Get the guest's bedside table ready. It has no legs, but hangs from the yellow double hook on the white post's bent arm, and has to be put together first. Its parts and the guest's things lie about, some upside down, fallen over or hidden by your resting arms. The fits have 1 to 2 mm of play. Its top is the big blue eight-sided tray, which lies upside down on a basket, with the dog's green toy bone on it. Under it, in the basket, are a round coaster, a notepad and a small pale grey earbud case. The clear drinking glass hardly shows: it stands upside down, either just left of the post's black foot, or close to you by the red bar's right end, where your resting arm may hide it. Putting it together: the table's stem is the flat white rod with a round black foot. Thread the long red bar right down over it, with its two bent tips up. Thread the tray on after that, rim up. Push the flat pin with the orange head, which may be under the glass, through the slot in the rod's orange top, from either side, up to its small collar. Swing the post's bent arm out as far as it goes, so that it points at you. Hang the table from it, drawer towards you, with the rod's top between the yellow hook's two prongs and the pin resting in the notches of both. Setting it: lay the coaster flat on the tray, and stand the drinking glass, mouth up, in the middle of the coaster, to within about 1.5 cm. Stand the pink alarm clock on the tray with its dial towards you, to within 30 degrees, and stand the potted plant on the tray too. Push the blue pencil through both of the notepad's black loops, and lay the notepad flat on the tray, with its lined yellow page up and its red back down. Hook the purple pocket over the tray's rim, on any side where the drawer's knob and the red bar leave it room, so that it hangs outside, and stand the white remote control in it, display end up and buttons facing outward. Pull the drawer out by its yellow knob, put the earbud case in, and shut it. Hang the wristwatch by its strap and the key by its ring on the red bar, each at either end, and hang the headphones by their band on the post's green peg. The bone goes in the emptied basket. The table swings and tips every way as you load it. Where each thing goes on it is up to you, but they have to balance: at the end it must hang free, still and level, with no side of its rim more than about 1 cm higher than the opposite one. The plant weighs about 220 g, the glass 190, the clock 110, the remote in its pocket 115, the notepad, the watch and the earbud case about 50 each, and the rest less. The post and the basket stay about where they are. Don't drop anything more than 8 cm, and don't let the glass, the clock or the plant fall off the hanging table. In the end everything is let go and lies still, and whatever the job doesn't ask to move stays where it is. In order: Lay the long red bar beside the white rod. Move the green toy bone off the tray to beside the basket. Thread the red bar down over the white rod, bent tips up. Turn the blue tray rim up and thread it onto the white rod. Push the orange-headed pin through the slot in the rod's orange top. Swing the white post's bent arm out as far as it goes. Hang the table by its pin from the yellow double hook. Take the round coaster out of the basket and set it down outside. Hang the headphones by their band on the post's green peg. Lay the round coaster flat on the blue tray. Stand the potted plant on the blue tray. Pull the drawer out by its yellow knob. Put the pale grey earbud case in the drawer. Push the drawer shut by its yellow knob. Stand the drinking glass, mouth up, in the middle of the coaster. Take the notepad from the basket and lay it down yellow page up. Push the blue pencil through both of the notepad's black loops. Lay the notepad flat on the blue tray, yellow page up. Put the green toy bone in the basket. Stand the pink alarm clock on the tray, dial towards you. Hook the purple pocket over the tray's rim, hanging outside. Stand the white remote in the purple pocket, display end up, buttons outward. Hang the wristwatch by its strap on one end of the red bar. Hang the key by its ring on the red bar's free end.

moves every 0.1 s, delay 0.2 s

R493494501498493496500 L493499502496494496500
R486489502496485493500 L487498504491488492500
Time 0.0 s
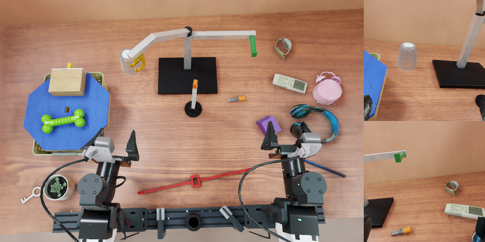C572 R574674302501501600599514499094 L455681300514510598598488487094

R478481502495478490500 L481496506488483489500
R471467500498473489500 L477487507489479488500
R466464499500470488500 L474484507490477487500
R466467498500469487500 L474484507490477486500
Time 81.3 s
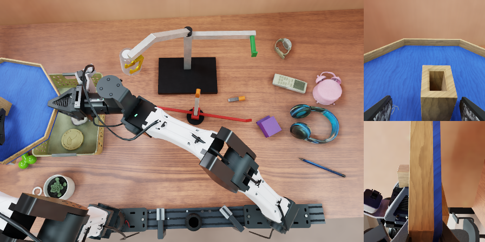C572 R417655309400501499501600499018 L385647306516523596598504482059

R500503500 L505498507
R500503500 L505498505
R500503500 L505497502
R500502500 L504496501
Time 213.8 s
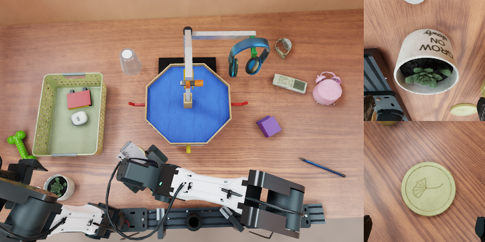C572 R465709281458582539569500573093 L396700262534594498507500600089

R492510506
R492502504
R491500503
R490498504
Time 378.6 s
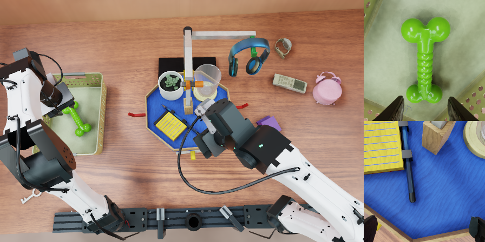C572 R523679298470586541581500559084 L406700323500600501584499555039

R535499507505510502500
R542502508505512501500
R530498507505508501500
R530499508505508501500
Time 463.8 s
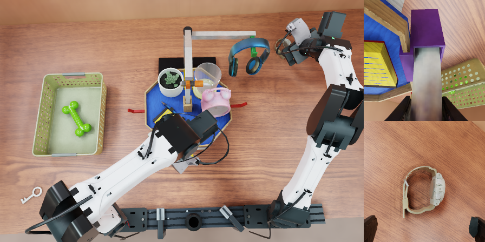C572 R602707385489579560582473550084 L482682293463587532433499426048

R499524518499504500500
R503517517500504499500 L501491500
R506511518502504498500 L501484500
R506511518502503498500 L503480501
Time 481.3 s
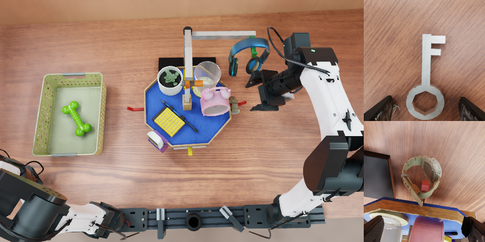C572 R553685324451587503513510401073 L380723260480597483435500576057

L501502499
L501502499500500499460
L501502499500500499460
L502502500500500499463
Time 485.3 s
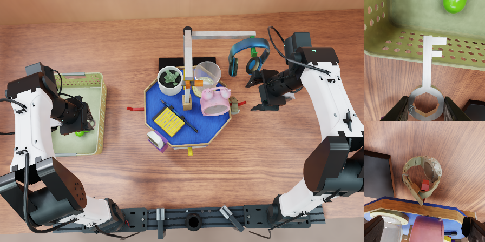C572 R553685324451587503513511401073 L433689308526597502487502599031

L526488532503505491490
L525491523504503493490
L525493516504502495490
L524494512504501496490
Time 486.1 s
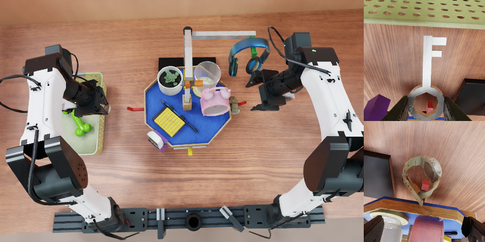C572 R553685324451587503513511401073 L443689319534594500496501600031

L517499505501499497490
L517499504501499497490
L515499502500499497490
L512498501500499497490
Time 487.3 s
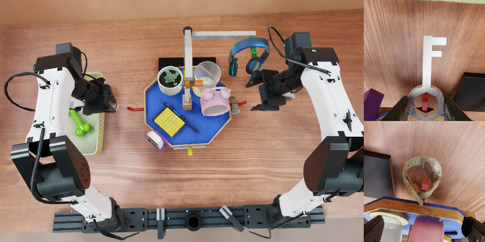C572 R553685324451587503513511401073 L448690321536593501495501600031

L500498501
L500498501
L500498501
L500498501
L499498501
L499498501
L499498501
L499498501
L499498501
L499498501
L499498501
L499498501
L499498502
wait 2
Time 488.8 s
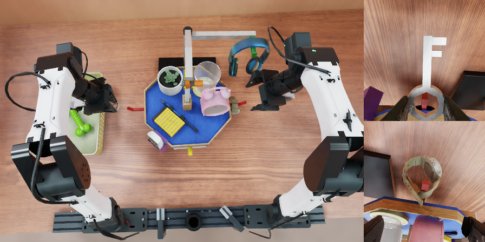C572 R553685324451587503513511401073 L449689321537593501495501600031

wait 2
L503502498500500498490
L506504497500499496490
L507505496500499496490
L509506495499499497490
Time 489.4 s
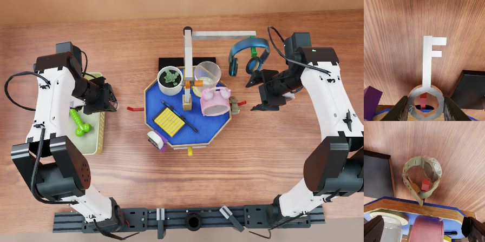C572 R553685324451587503513511401073 L449689322538593502495500600031

L510506493498499497490
L510506493498499498490
L511506493498499498490
L512506493498499498490
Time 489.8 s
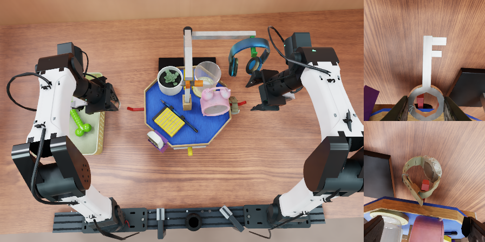C572 R553685324451587503513511401073 L451690322539592503495499600031

L511506493497500498490
L508506493497499498490
L506505493497499498490
L505505493497499498490
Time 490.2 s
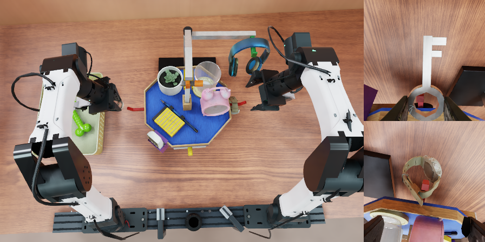C572 R553685324451587503513511401073 L453690322539592503495498600031

L505505493
L505505493
L504504494
L502502497
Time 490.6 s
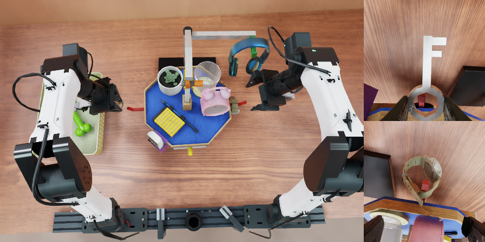C572 R553685324451587503513511401073 L453691321540592502494500600031

hold
hold
hold
hold
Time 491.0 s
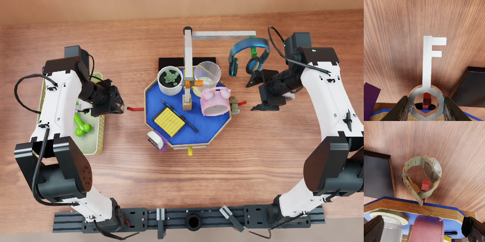C572 R553685324451587503513511401073 L454691321541591501494501600031

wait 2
L502501500500501500490
L504502501
L506503501500502500490
L506503501500502500490
L506504501
L506504501500502500490
L505504500
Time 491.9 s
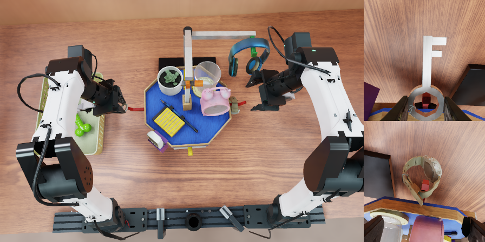C572 R553685324451587503513511401073 L456692321540591501496500600031

L505504500
L504504500
L504503500
L504503500
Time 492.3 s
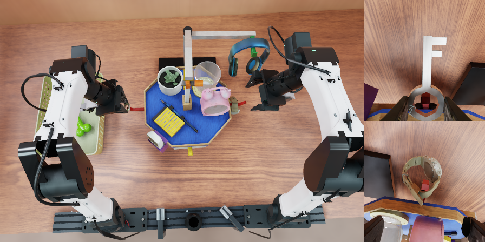C572 R553685324451587503513511401073 L457692321540591501498499600031

L504503500
L505504500
L505504500
L505505500499500498490
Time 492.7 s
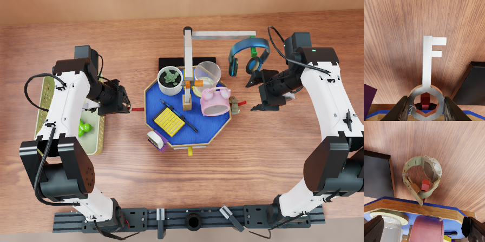C572 R553685324451587503513511401073 L459693321540591501498500600031

L505506499499500497490
L506508499499500494490
L507509499499500491490
L506507500499500493490
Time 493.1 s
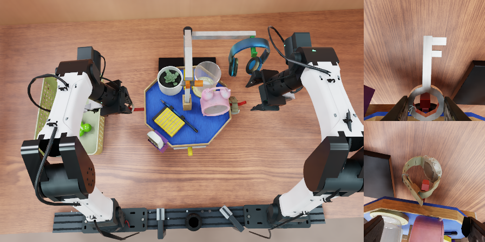C572 R553685324451587503513511401073 L461695321543590501498499600031

L507507500499500491490
L507507500499500488490
L506506500499500489490
L508506501499501487490
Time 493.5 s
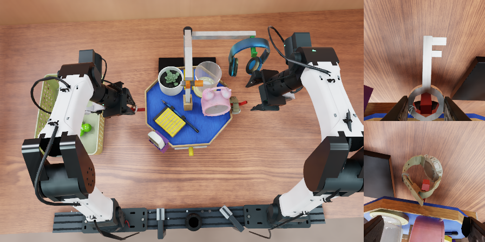C572 R553685324451587503513511401073 L463696321548587502497499600031

L510506502499501486490
L511506501499501486490
L510505501498501489490
L508504501498501492490
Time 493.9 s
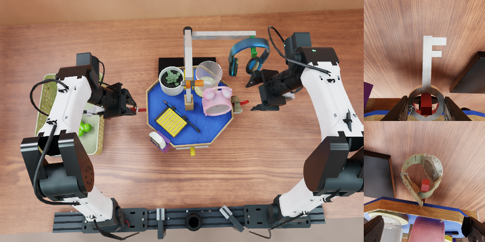C572 R553685324451587503513511401073 L464697321555583503497499600031

L506503501498501493490
L505503501499501494490
L505503502499501494490
L505503501498501494490
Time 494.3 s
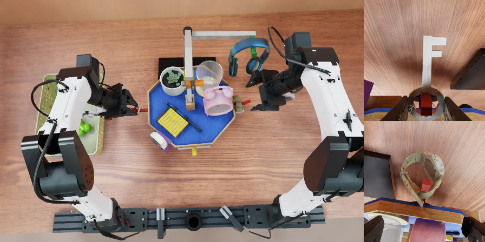C572 R553685324451587503513511401073 L464697321557582503497499600031

L504503501499501495490
L503500502500500497490
L501498502
L501499501
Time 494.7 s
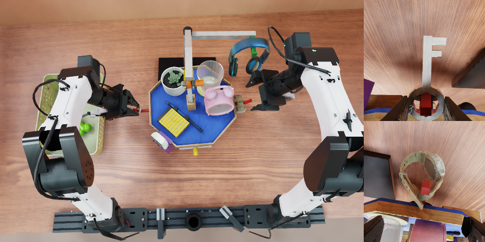C572 R553685324451587503513511401073 L465698321561579501498501600031

hold
hold
hold
L498501501
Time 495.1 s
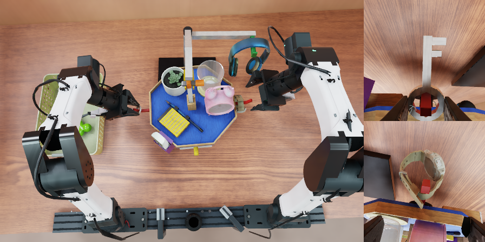C572 R553685324451587503513511401073 L466698321561579501498500600031

L497502501
L497503501
L496503501
L496504500
L495505500
L496505499
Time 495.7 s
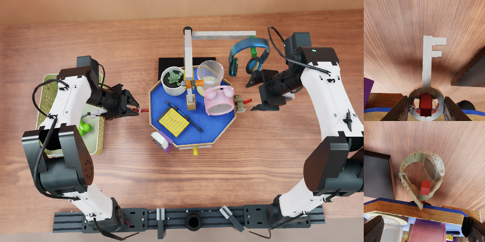C572 R553685324451587503513511401073 L465698321562578501497501600031

L496505499
L496505499
L497505499
L496505499
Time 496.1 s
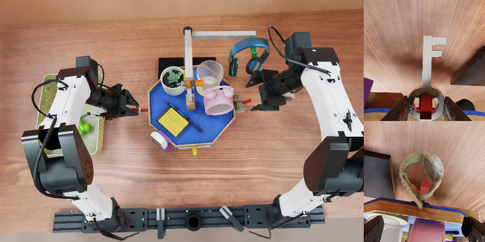C572 R553685324451587503513511401073 L465698322563578502497500600031

L496505499
L497505498
L497504498
L497504498
L497504498
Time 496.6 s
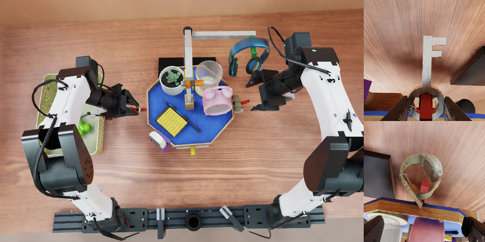C572 R553685324451587503513511401073 L465699322563578502497500600031

L497504498
L497503498
L497503498
L497503499
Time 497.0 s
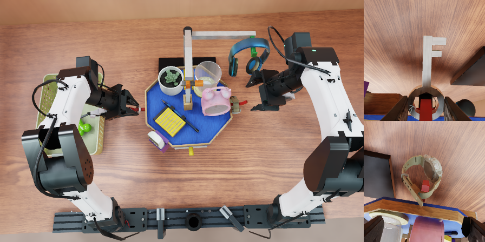C572 R553685324451587503513511401073 L465699322563578502497500600031

L497502499
L498501500
hold
hold
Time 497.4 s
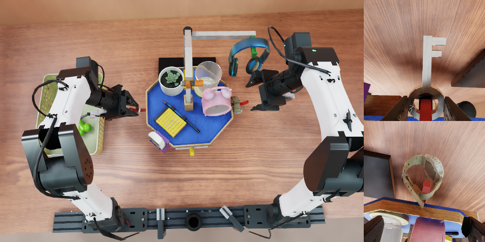C572 R553685324451587503513511401073 L465699321562579501497500600031

hold
hold
L500500500500500500521
L500500500500500500521
L500500500500500500518
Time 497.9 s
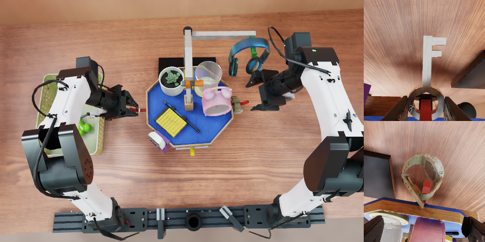C572 R553685324451587503513511401073 L464699321561579501498501600033

hold
hold
hold
hold
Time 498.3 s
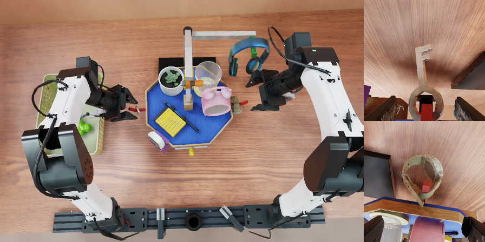C572 R553685324451587503513511401073 L464700321561579501498501600051

hold
L497490500
L492481500
L487467502
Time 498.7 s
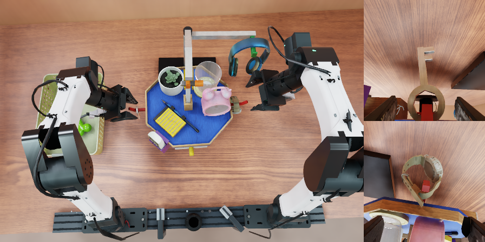C572 R553685324451587503513511401073 L464700321561579501498501600051

L484455508505501500500
L485454509506501500500
L486456509507502501500
L492470507506502501500
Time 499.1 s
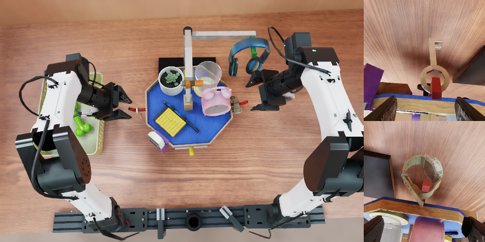C572 R553685324451587503513511401073 L459689320562578498496505600051

L496483507506502501500
L499491504503501501500
L499492503
L499492503
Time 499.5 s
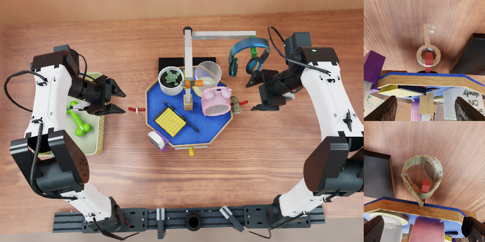C572 R553685324451587503513511401073 L458684321562579500498502600051

L499492504
L499494503
L499496501
hold
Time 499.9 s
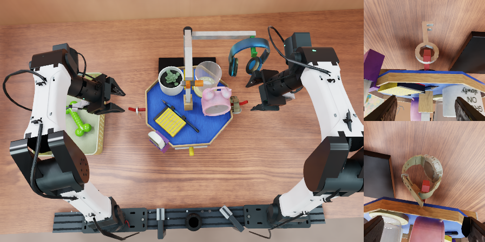C572 R553685324451587503513511401073 L457682322562579501498501600051

hold
hold
hold
hold
